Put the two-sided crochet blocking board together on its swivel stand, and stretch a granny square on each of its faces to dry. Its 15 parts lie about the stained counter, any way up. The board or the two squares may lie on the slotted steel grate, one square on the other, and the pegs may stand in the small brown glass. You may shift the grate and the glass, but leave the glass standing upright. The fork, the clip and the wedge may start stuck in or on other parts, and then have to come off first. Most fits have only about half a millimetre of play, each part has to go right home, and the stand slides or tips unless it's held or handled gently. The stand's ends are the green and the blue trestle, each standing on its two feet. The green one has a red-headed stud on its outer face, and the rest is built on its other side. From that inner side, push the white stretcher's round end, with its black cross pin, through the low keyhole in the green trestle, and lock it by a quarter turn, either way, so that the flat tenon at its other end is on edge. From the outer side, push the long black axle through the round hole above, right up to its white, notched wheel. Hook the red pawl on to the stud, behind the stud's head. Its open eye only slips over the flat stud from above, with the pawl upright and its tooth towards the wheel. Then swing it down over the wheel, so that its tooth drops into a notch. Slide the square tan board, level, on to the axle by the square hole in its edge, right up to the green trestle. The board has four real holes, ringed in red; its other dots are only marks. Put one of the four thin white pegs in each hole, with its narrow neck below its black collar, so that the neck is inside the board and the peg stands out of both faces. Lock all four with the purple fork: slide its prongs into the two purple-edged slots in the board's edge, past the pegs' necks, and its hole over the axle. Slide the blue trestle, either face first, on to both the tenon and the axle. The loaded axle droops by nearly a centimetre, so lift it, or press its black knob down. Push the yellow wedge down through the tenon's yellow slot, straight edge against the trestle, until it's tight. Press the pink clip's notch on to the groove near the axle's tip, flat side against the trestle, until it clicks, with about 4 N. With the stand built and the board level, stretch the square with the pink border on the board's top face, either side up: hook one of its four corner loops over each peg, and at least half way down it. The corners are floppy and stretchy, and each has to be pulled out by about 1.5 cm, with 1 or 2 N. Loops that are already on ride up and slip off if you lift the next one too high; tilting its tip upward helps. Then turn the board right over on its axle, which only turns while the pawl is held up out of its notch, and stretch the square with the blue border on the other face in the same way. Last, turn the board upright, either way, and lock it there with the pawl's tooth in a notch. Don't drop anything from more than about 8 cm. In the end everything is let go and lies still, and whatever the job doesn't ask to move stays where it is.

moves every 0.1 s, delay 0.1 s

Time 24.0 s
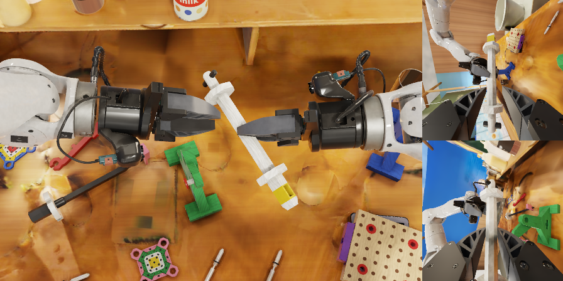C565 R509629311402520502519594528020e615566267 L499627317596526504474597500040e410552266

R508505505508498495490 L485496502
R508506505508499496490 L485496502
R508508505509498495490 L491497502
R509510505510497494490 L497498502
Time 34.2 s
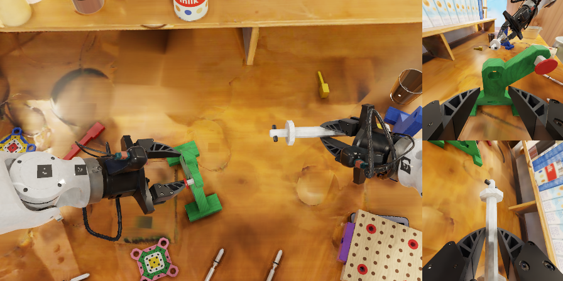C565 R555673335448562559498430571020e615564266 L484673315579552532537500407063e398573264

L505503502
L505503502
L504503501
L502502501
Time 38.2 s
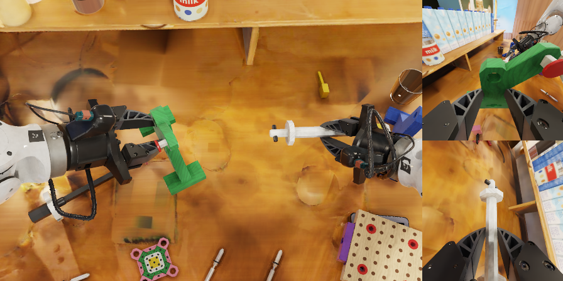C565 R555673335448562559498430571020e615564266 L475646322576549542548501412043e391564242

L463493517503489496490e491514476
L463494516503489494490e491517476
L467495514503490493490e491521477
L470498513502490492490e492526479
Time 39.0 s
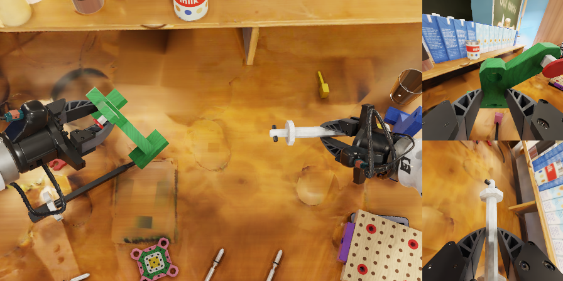C565 R555673335448562559498430571020e615564266 L453646331571533563568492427043e385581227

L512507509502500489490e499536504
L522506509502503489490e501536511
L531507508501505490490e503533517
L538508506501507491490e505529523
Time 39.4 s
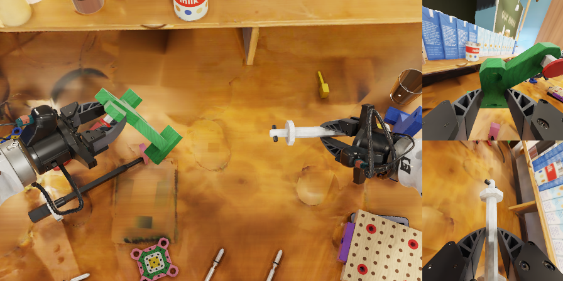C565 R555673335448562559498430571020e615564266 L458651334575522562566482427043e385595229

L544505505501510493490e507525529
L549503505502512495490e509520534
L551503502502513497490e510514537
L551504499502515499490e512508539
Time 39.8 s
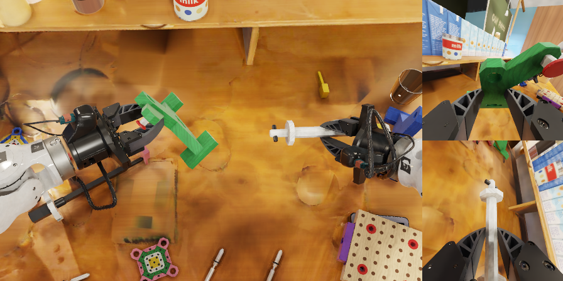C565 R555673335448562559498430571020e615564266 L476655334585515551553476419043e388605240

L547503497503515502490e513502540
L543504496503515504490e514496540
L537505495503516506490e515490539
L531507495504515508490e516486537
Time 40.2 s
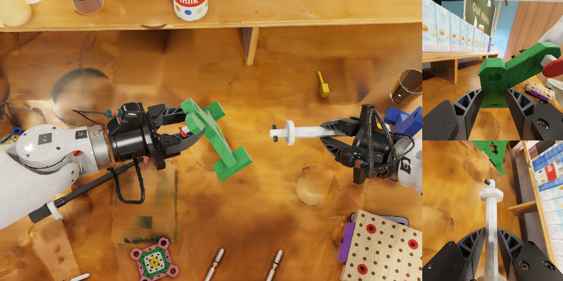C565 R555673335448562559498430571020e615564266 L494659332593517532535479409043e393605255

L523508497505514510490e516481534
L515509497505513511490e516478531
L508509500505511512490e516476527
L502509502505510512490e515475523
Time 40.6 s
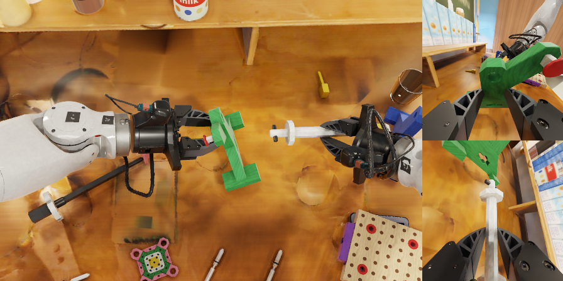C565 R555673335448562559498430571020e615564266 L503663329595529515519487403043e399599268

L497508504505509512490e514476520
L493507506505508511490e513477516
L491505507504506510490e512479512
L490504507504504509490e510481509
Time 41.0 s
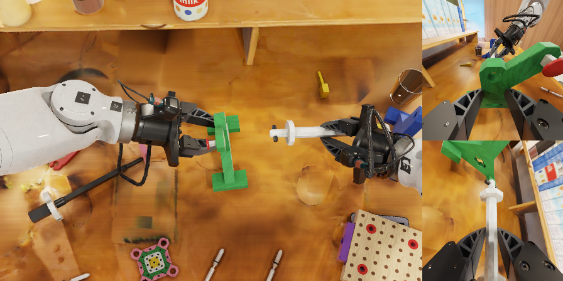C565 R555673335448562559498430571020e615564266 L501667330590543506509495400043e405590275

L490503506503503508490e508484507
L492501506503502506490e506488505
L494500505502501504490e503493503
L497500503e501498501
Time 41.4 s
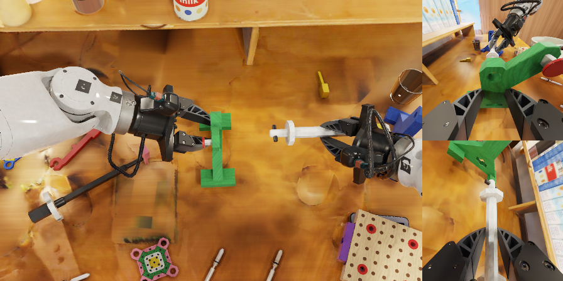C565 R555673335448562559498430571020e615564266 L499668331586551504504499400043e408584278

L498501502
L498501502
L499500502
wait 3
L499503501
L499505501
L499506500
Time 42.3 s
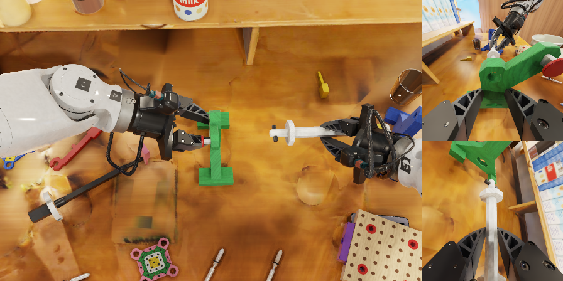C565 R555673335448562559498430571020e615564266 L498669332585552504504500400043e408584278

L499506500500501500490
L499506500
L499505500
L499505500
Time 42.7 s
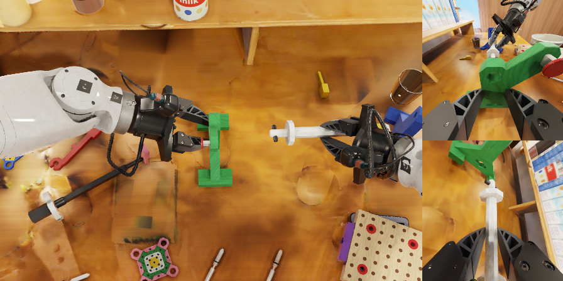C565 R555673335448562559498430571020e615564266 L498671332585552503504500400043e409585279

L499506500
L499506500
L499506500
L499505501
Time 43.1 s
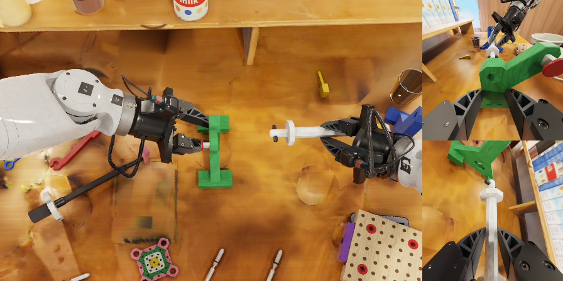C565 R555673335448562559498430571020e615564266 L498672332586552503503500400043e409586279

L499506500500501501490
L499506500
L500505499
L499504499
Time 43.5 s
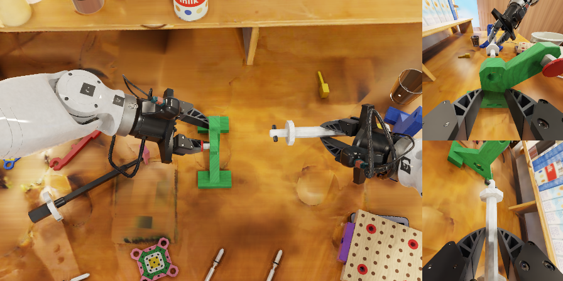C565 R555673335448562559498430571020e615564266 L498674332585552502503500400043e410587280

L499504500
L499504500
L499503500
L499504500
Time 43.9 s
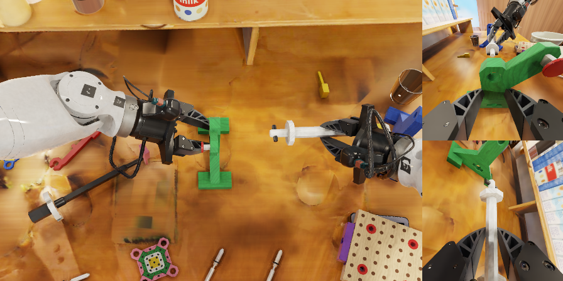C565 R555673335448562559498430571020e615564266 L498675332585552502502500400043e410587280

L499504500
L498505500
L500500500
L500500500500500500490
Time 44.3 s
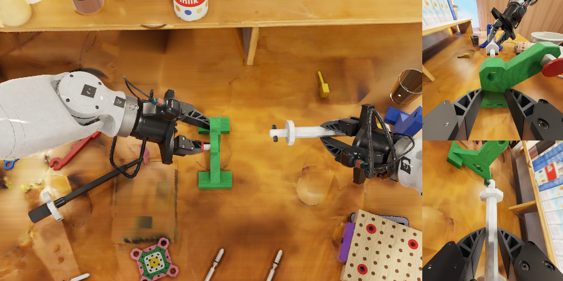C565 R555673335448562559498430571020e615564266 L498675332585552502502500400043e410587281

hold
hold
hold
hold
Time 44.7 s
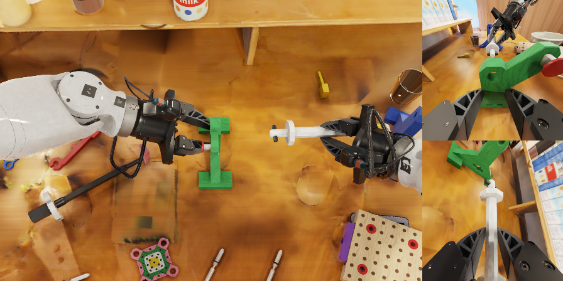C565 R555673335448562559498430571020e615565266 L498675332585552502502500400043e410587281

R495504499
R491508499
R488509499
R487509500
R487509500
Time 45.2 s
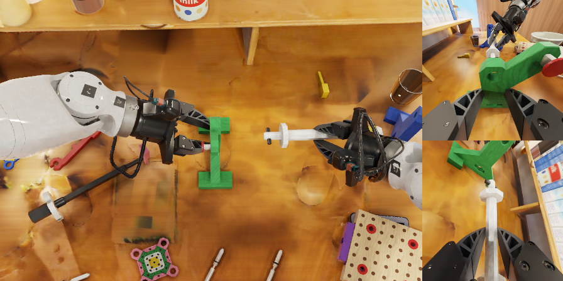C565 R552676335448562559498430571020e614567269 L498675332585552502502500400043e410587281

R488509500
R493505500
R493506500
R490508500
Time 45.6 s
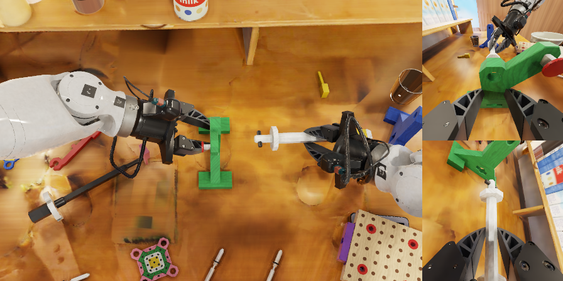C565 R548679335448562559498430571020e612570273 L498675332585552502502500400043e410587281

R488509499
R488508500
R489508500
R490508500
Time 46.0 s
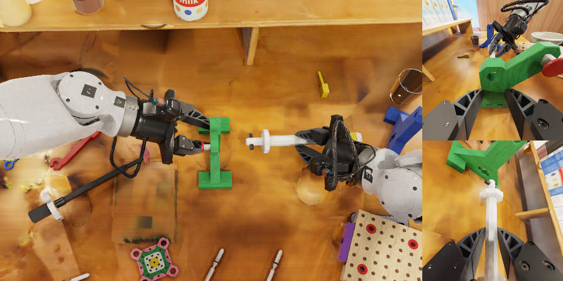C565 R544682334448562559498430571020e610573276 L498675332585552502502500400043e410587281

R492507500
R492506500
R493505500
R493504500
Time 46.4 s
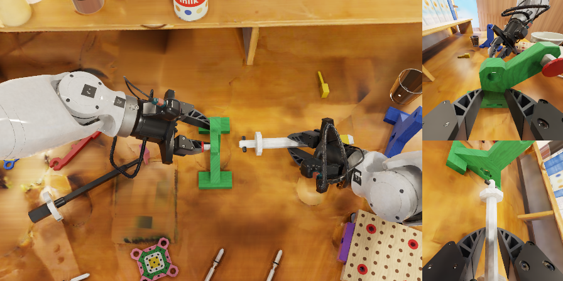C565 R541685334448562559498430571020e608575279 L498675332585552502502500400043e410587281

R494504501
R494504500
R495504500
R496503500
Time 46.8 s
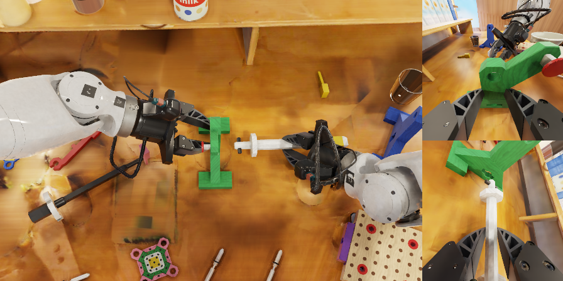C565 R538687334448562559498430571020e607577281 L498675332585552502502500400043e410587281

R496503501
R496503501
R496503500
R496503500
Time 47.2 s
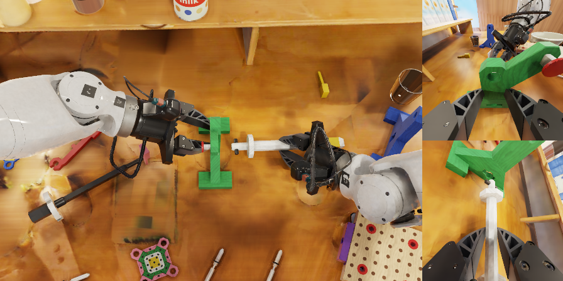C565 R537688334448562559498430571020e606578282 L498675332585552502502500400043e410587281

R496503500
R496503501
R496503501
R496503500
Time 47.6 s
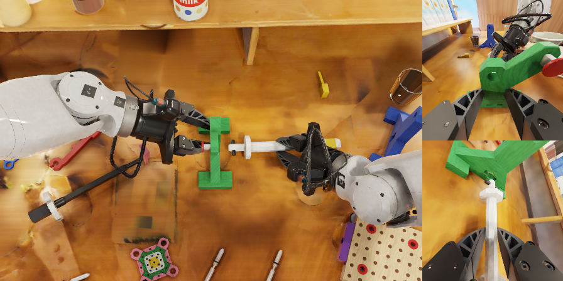C565 R535689334448562559498430571020e605580283 L498675332585552502502500400043e410587281

R496503500
R497502500
hold
hold
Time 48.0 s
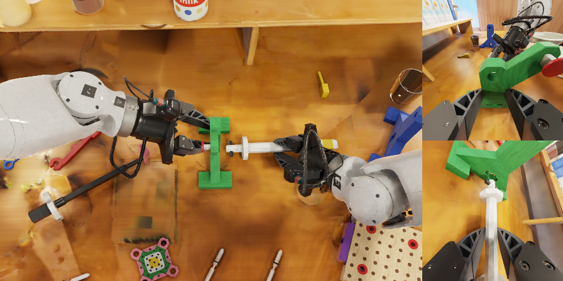C565 R534690334448562559498430571020e604581284 L498675332585552502502500400043e410587281

hold
R498500500
R496500500500501499490
R495500499
R493500498
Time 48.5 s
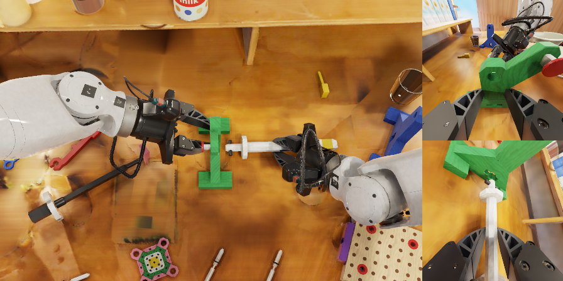C565 R534690334449562560498429571020e603581285 L498675332585552502502500400043e410587281

R495501498500501500490
R495500498
R495500498
R495500499
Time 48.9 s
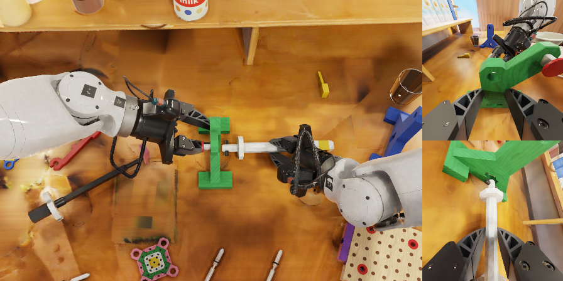C565 R532690334450562561498429571020e602581285 L498675332585552502502500400043e410587281

R495500499
R495500499
R495500499
R494500499
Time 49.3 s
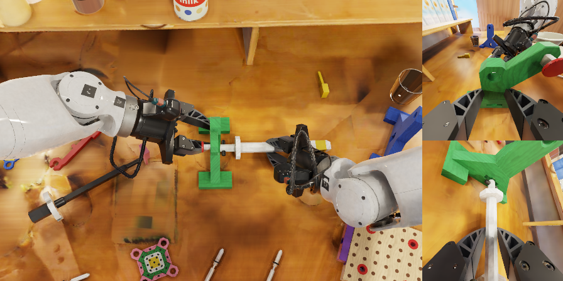C565 R530690334450562561498429571020e601582286 L498675332585552502502500400043e410587281

R493500498
R492499498
R494500499
R494500499
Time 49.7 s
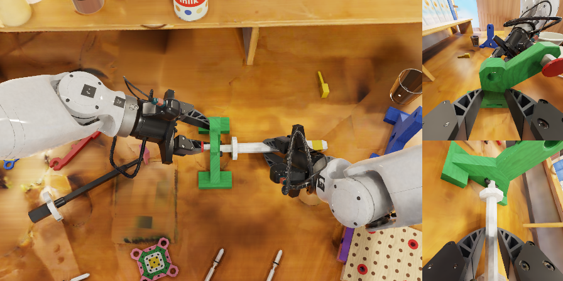C565 R528690334450562561498429571020e600582287 L498675332585552502502500400043e410587281

R494500499
R495500499
R495500499
R495500499
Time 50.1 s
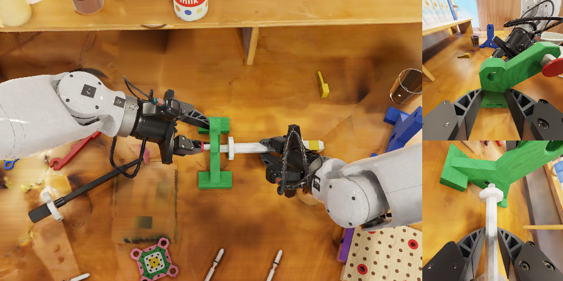C565 R527690334450562561498429571020e599583288 L498675332585552502502500400043e410587281

R494500499
R494500499
R495500499
R495500499
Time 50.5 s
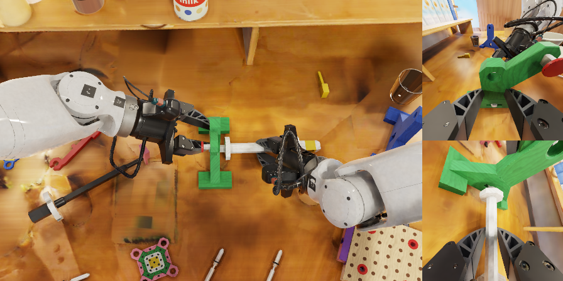C565 R525690334450562561498429571020e598583288 L498675332585552502502500400043e410587281

R494500499
R495500499
R495500499
R495500499
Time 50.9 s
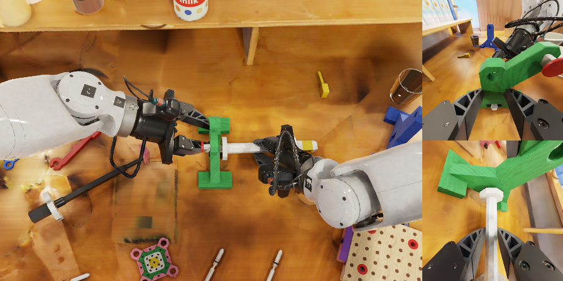C565 R523690334450562561498429571020e598584289 L498675332585552502502500400043e410587281

R495500499
R495500499
R497500499
R498500499
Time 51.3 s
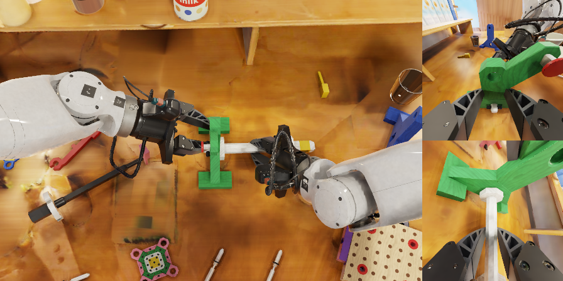C565 R522690334450562561498429571020e597584289 L498675332585552502502500400043e410587281

R498500499
R498500499
R498500499
R498500499
R498500499
R498500499
R498500499492500500490
R498500499485500500490
R498499498482500500490
R498499498482500500490
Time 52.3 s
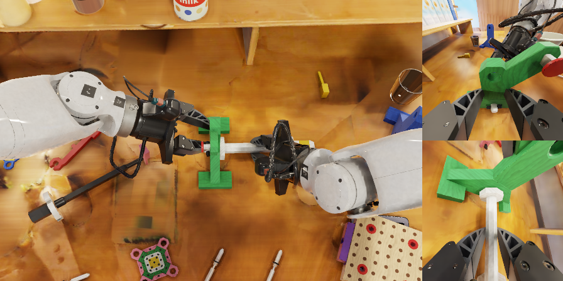C565 R522691334451570552499440580020e597580289 L498675332585552502502500400043e410587281

R498500498482500499490
R499500499482499499490
R499500498482499500490
R499500498483500500490
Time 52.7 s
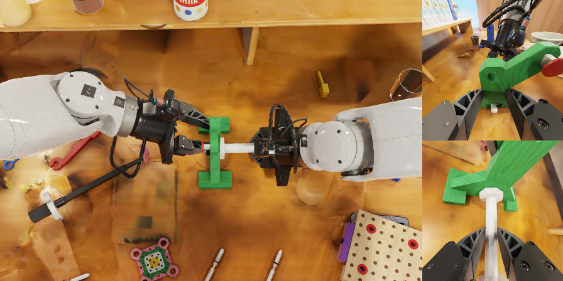C565 R522691333452582532499463593020e595575289 L498675332585552502502500400043e410587281

R499500499483500499490
R499500499482499499490
R499500500482499500490
R499500500483499500490
